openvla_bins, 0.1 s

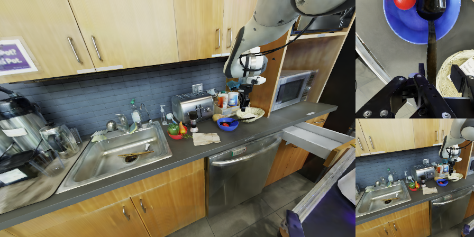R 430 -67 743, 14 86 48, 23 -50 83, 41. Camera 600, -12 -90 -43

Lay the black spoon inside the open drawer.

130 139 134 127 128 128 107
